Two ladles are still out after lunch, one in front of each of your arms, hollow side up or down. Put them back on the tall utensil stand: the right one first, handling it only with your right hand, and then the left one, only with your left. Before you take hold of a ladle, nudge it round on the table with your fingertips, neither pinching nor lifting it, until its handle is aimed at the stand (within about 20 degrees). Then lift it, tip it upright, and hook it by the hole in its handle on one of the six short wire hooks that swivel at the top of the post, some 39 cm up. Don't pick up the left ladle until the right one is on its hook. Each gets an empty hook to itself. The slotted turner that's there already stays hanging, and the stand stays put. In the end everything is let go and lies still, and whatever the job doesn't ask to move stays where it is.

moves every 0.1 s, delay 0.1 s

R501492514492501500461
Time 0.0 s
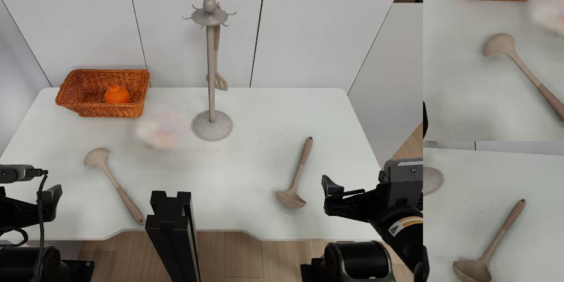C552 R564613318496546589600496507100 L411620312495558581600501506100

R502484527484502500461
R503481538481503500474
R504481543483504500493
R504486539486504500500
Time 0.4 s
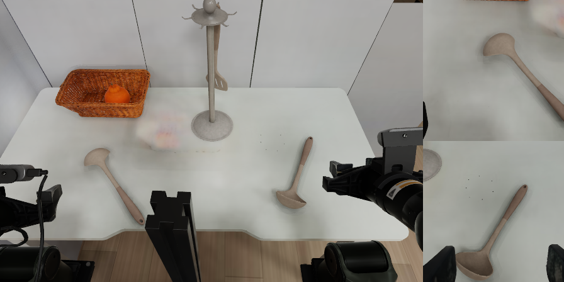C552 R564611326496562579600497507061 L411620312495558581600501506100

R505491540487503500500
R506496542487503500500
R506499546487503500500
R504498533492502500500
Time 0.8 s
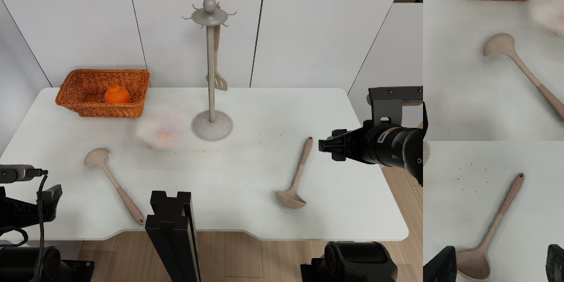C552 R565610338499575566600498503061 L411620312495558581600501506100

R505501533493502500500
R506506535492502500500
R508510542489502500500
R506507532493502500500
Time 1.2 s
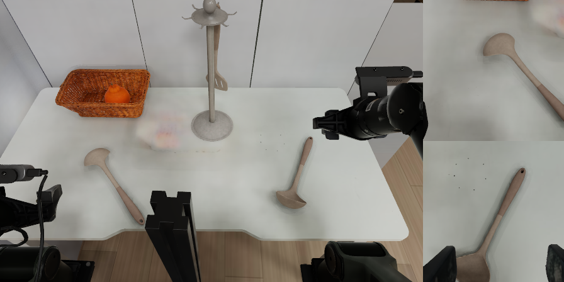C552 R566613350500584554600499501061 L411620312495558581600501506100

R506510531493502500500
R506515533492502500500
R508518539491502500500
R507513529494502500500
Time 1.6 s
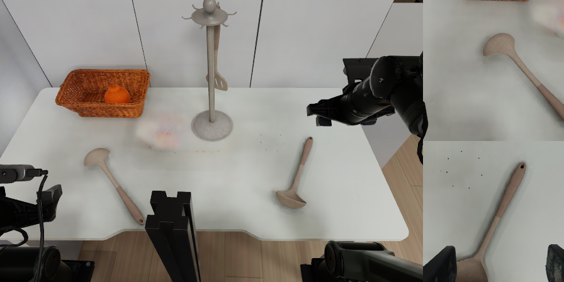C552 R566618359500589545600499501061 L411620312495558581600501506100

R507515528495502500500
R508520529494502500500
R509526534492503501500
R507519526494502500500
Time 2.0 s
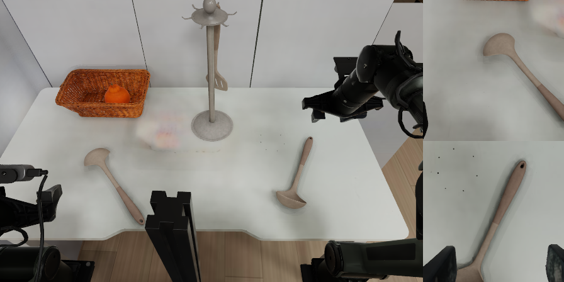C552 R568625367501593536600499499061 L411620312495558581600501506100

R507520524494502500500
R508524525494503501500
R509530528492503501500
R508523521495502501500
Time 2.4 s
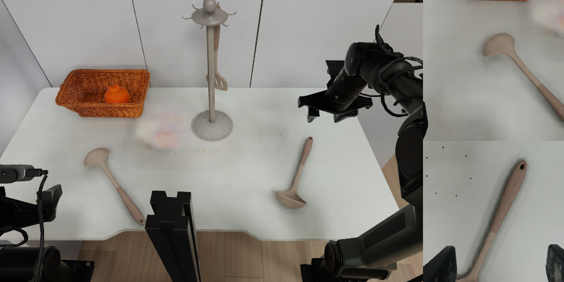C552 R569635375501597525600500497061 L411620312495558581600501506100

R507524520495502500500
R507528520494502500500
R508534523493503501500
R507525517495502501500
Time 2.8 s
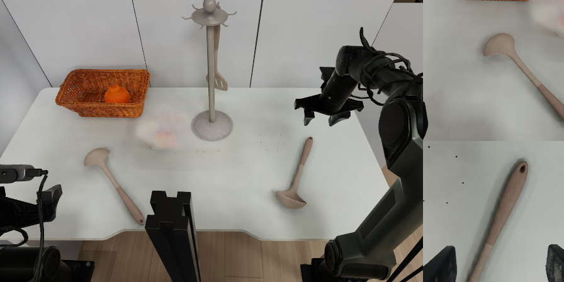C552 R570644380501598518600500496061 L411620312495558581600501506100

R508526515495502501500
R508529516495502500500
R508534516494502500500
R507526512496502500500
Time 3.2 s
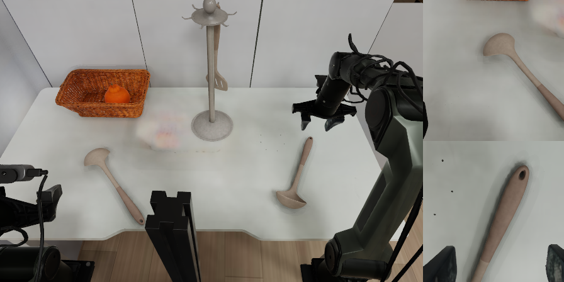C552 R572654384500599510600500494061 L411620312495558581600501506100

R506521510497502500500
R506518510498502500500
R506517510498502500500
R506515508498502500500
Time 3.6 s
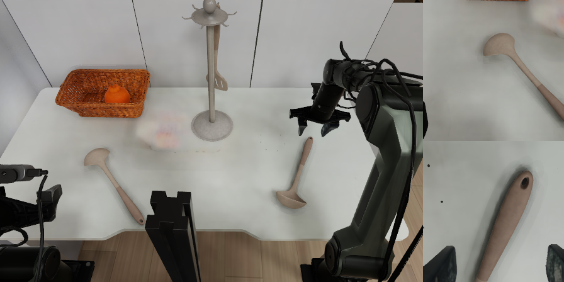C552 R572662386500600504600500493061 L411620312495558581600501506100

R506512507
R506509507499501500500
R505508507
R505508507499501500500
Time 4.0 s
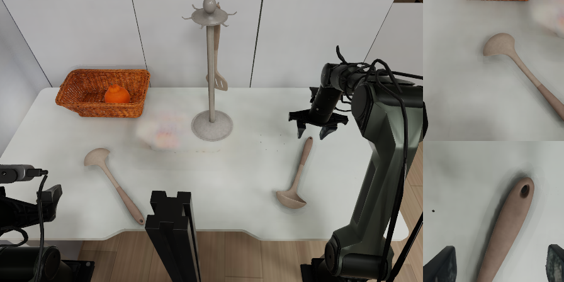C552 R573667387500600502600500492061 L411620312495558581600501506100

R505508505
R505507504
R504504503
R504502504
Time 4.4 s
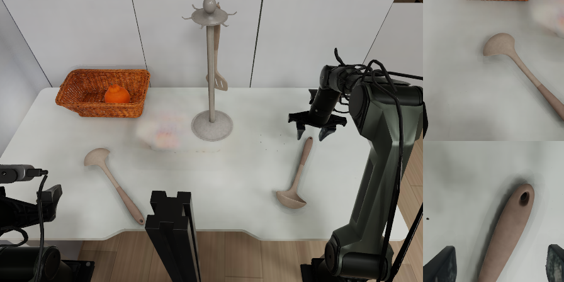C552 R573669388500600500600500492061 L411620312495558581600501506100

R503500504
R503499505
R503499504
R503499504
R503500503
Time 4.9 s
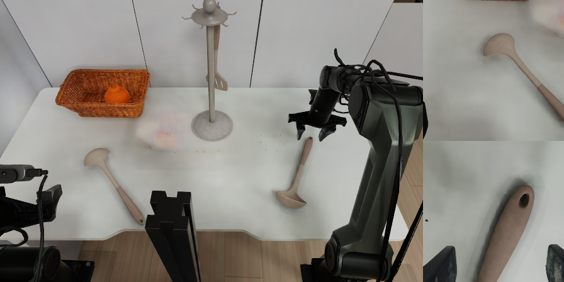C552 R574670388500600500600500492061 L411620312495558581600501506100

R502500502
hold
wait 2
R499513494
R497527487499501500500
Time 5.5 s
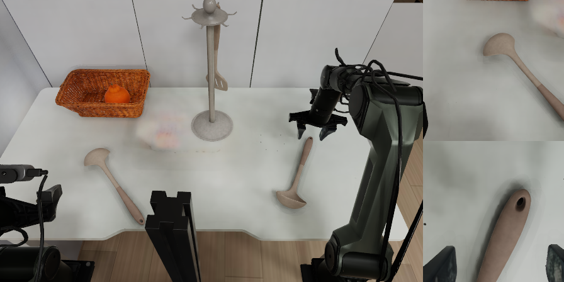C552 R574670389500600501600500491061 L411620312495558581600501506100

R497530484
R496526484
R495519488
R490511495
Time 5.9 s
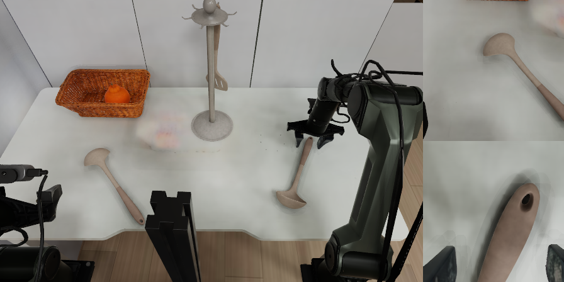C552 R574678386500600501600500490061 L411620312495558581600501506100

R486507499
R473504503499492500500
R462502507500485500500
R455500507500480500500
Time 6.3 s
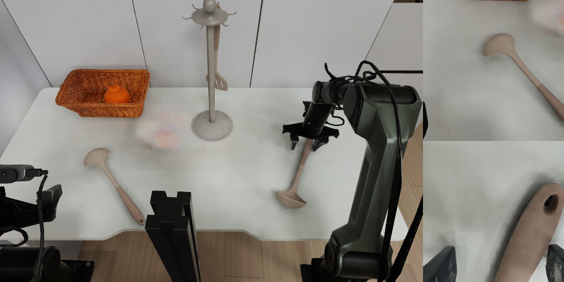C552 R569680386500600501600500493061 L411620312495558581600501506100

R453500505501478500500
R453500500501478500500
R453501497501478500500
R453501494503478500500
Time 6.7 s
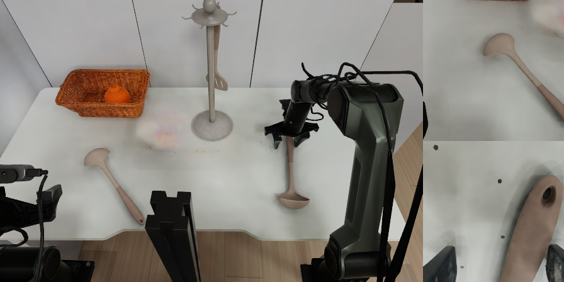C552 R555679388499600503599501514061 L411620312495558581600501506100

R453501491503477500500
R455501485504477501500
R456499481504477501500
R458497478505478502500
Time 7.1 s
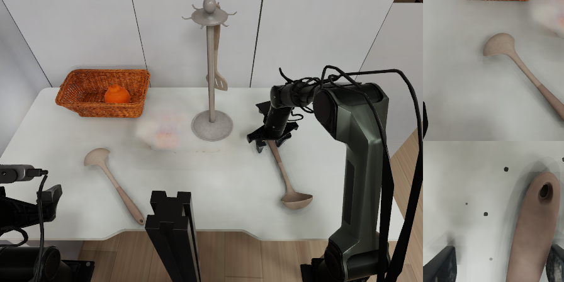C552 R541680385497600506593501537061 L411620312495558581600501506100

R459497476506478503500
R472498481504485503500
R476498481504486503500
R479498481504487503500
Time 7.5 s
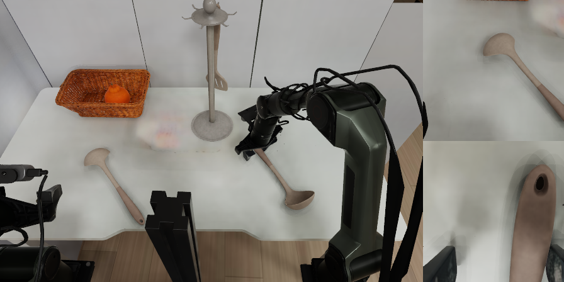C552 R530680379492599510583501556061 L411620312495558581600501506100

R479498480504487503500
R482498483503489502500
R492498491501494501500
R500499498501498501500
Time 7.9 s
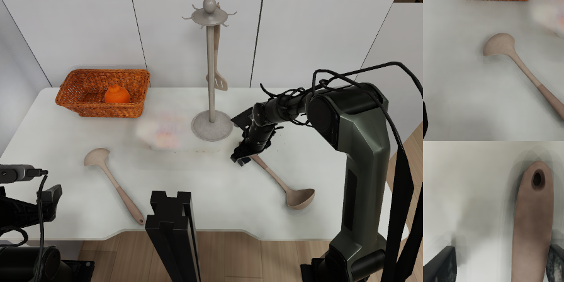C552 R525680375488598513576501565061 L411620312495558581600501506100

R505499501
R506499503500500500500
R508500503
R507500503500501500500
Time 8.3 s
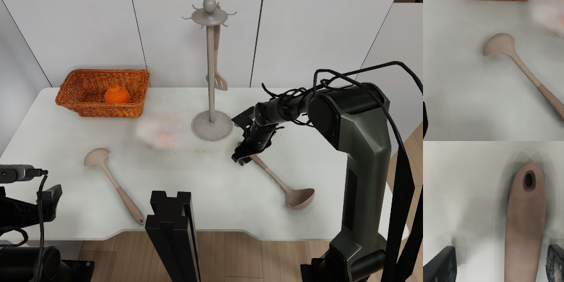C552 R526680376487598514576501565061 L411620312495558581600501506100

R507501503
R505501502
R503501501
hold
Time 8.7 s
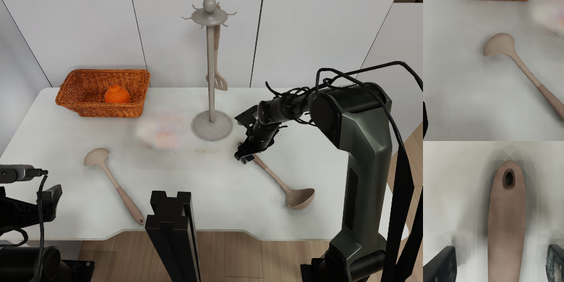C552 R528680377487598514577501564061 L411620312495558581600501506100

hold
hold
R500502499499500500460
R500503499499500500460
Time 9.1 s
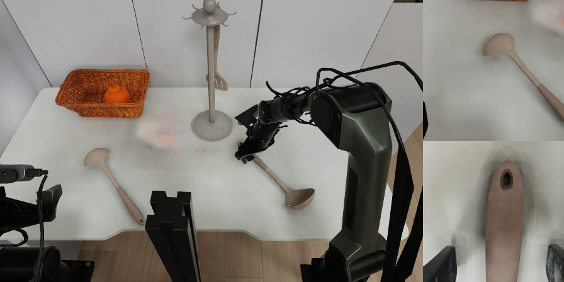C552 R528680378487598514577501564054 L411620312495558581600501506100

R500503499499500500460
R500501498499500500473
R500501499500500500479
R500501499500500500479
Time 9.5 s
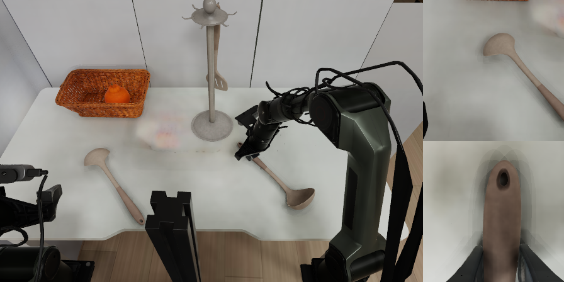C552 R528680378487598514577501564022 L411620312495558581600501506100

R500501499499500500479
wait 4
R501487497501500500490
R502474496502500501490
R502459495507500502490
R503449495512501502490
R502449496518501501490
R499450501522502501490
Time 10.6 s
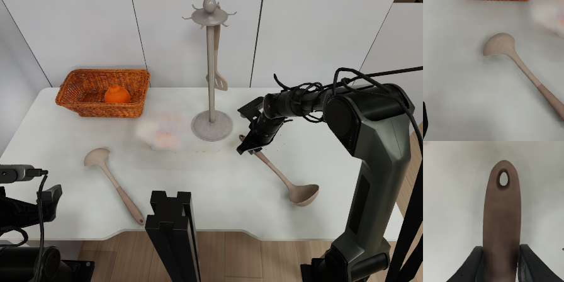C552 R529667377485596523578497563022 L411620312495558581600501506100

R496451504525502502490
R494450506526503504490
R493450507526502507490
R492449507526502510490
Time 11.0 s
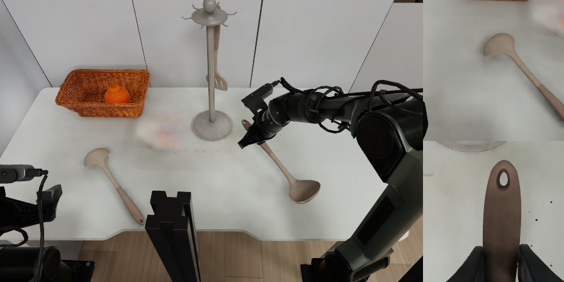C552 R529654378484588545580484558022 L411620312495558581600501506100

R491448507525500513490
R489446506524500514490
R488445507523498516490
R489443507522498517490
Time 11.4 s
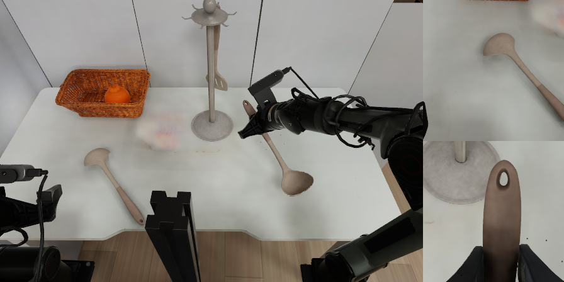C552 R527640381476572565583481552022 L411620312495558581600501506100

R487441507521496518490
R488439508520495520490
R487437508518493521490
R485435507516490521490
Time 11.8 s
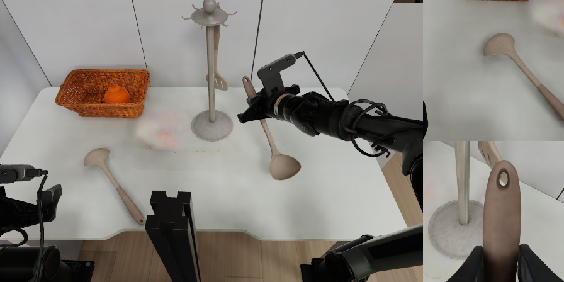C552 R523621385461547579586487550022 L411620312495558581600501506100

R482430507514487521490
R480423509514485520490
R478427511511485517490
R476436513508485513490
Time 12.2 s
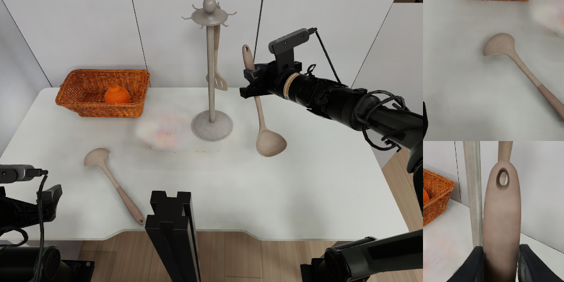C552 R519603390446529579582497557022 L411620312495558581600501506100

R482461509504490507490
R489482503502494504490
R495494498501497501490
R497496497
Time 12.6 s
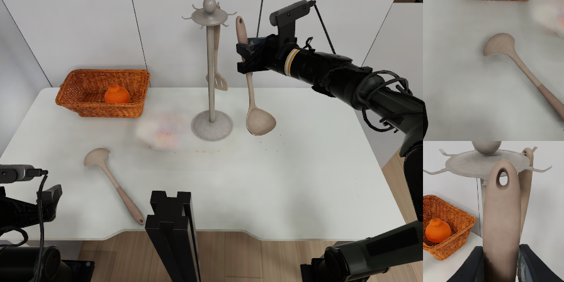C552 R514592393436520574576501565022 L411620312495558581600501506100

R498494497
R498494497
R498494498
R499495498
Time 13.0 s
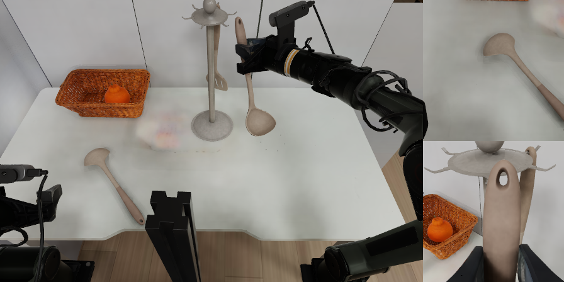C552 R513592393435520574575501566022 L411620312495558581600501506100

R500495499
R500497499
R500497499
R500497499
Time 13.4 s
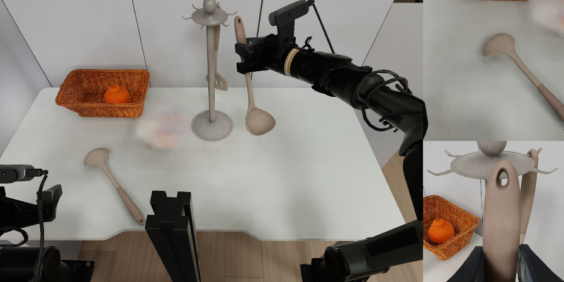C552 R513591393435520574575501566022 L411620312495558581600501506100

R500498499
hold
hold
hold
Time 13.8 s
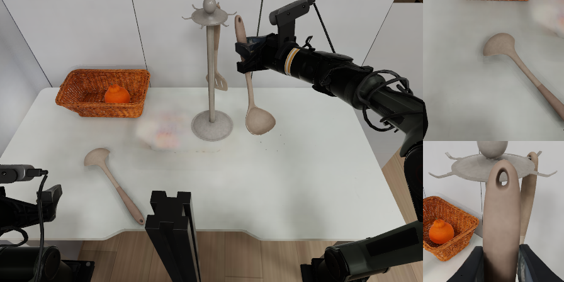C552 R513590393435519574575501566022 L411620312495558581600501506100

hold
R497503501
R495504501
R494506502
R493509502
R492512503
R493514503
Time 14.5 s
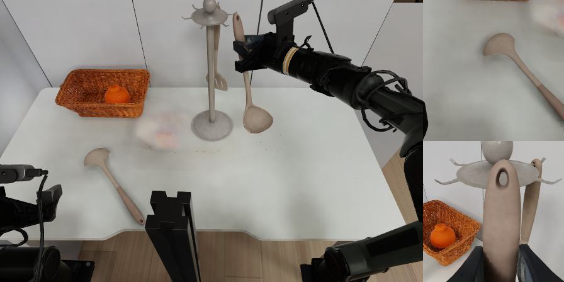C552 R512589392435517574575500566022 L411620312495558581600501506100

R496515503
R498514503497501499490
R499514502497501499490
R499514502497501499490
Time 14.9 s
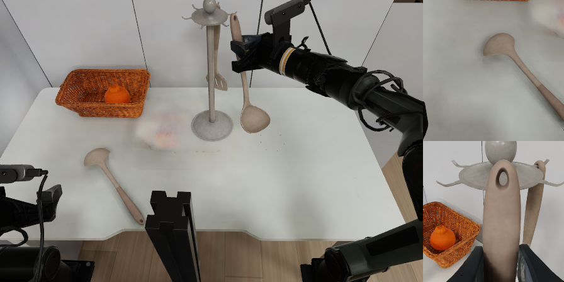C552 R511590393435516574575500566022 L411620312495558581600501506100

R499514502497501499490
R499511501
R500507501
R500503500
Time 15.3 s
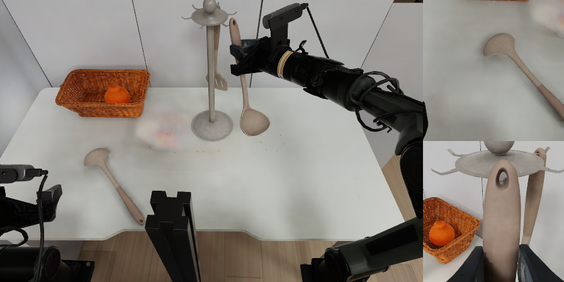C552 R510593393436519574576501565022 L411620312495558581600501506100

hold
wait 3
R498500501
R497502502
R496503503
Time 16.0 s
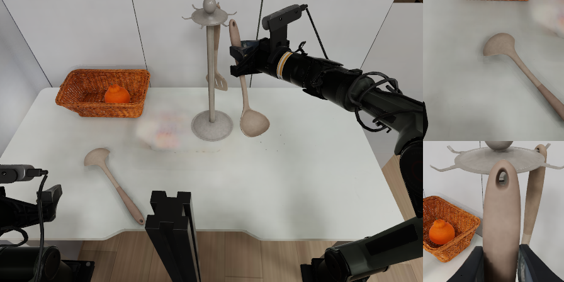C552 R510593393436519574576501565022 L411620312495558581600501506100

R496502505
R496502506
R495501506
R495500507
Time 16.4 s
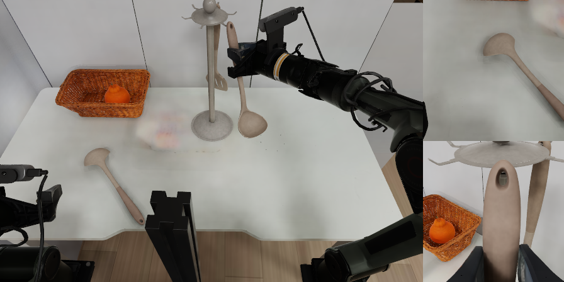C552 R509595394436519574576502565022 L411620312495558581600501506100

R494501508
R494503509505500503490
R494504509509500506490
R494505509511500508490
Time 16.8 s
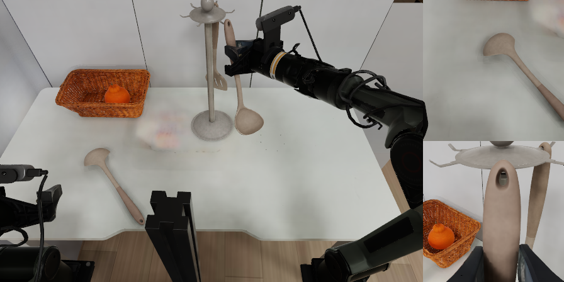C552 R507594396435515575576501565022 L411620312495558581600501506100

R493506507511500509490
R494506505509499507490
R494506505509499507490
R494507505509499508490
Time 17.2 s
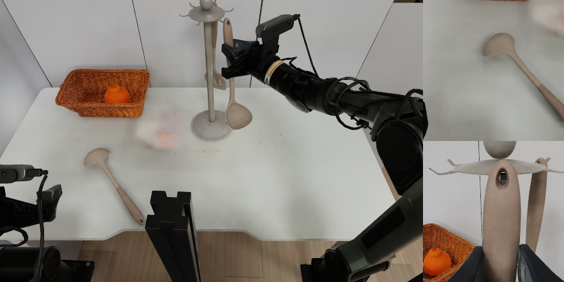C552 R505595399434499576576501566022 L411620312495558581600501506100

R495507504507500507490
R496507502504500504490
R497507501
R498507500
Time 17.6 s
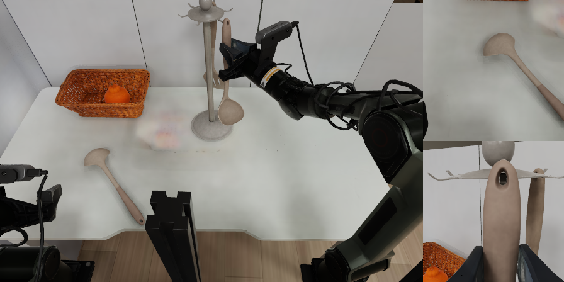C552 R504595400435489576576501565022 L411620312495558581600501506100

R498507499
R498507499
R498507499
R498506500
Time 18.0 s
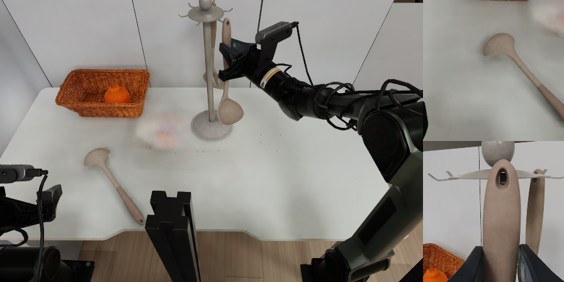C552 R504595400435488575576502565022 L411620312495558581600501506100

R498506500
R499506500
R499505500
R499505500
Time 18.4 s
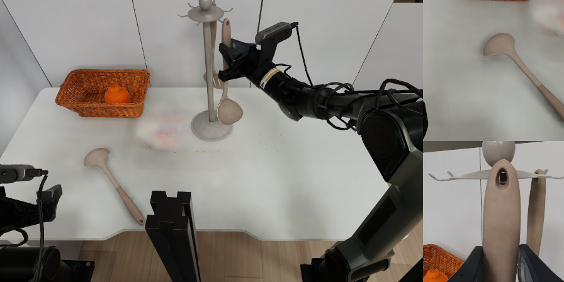C552 R504595400435488575575502566022 L411620312495558581600501506100

R499505500
R500505500
R500504501
R500504501
R500504501
R500504501
R500504501
R500503501
R501490499
R501475497507499503490
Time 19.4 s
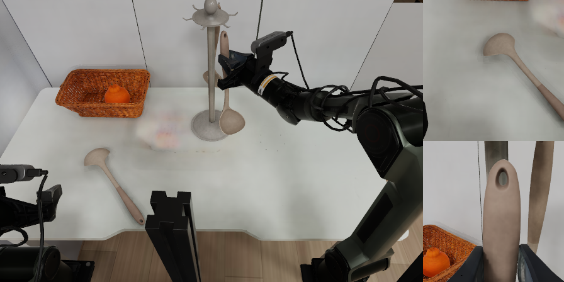C552 R504604400435497576576503565022 L411620312495558581600501506100

R501474497507499504490
R501476498506499503490
R501482499505500503490
R501489500503500502490
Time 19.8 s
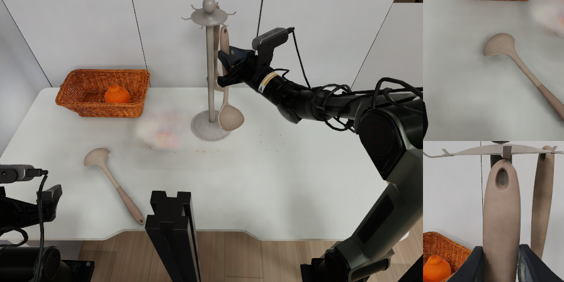C552 R503600400434493575575502566022 L411620312495558581600501506100

R501493500
R502496501
hold
R501502501
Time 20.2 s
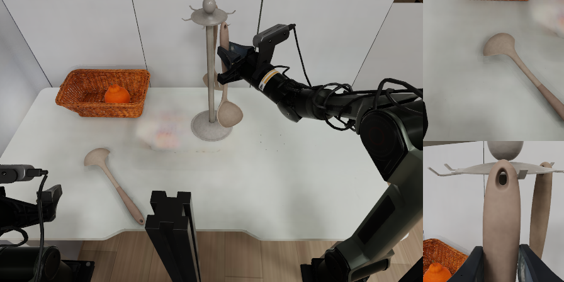C552 R503597399434490574575501566022 L411620312495558581600501506100

R501502501
R501502501
R500502501
R500502501
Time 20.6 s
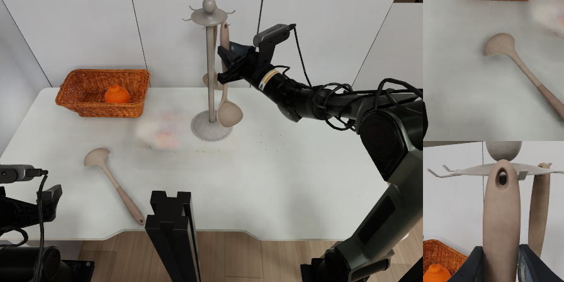C552 R503597400434490575575501566022 L411620312495558581600501506100

R506502493
R511501486
R516498483495498496490
R518496483492495493490
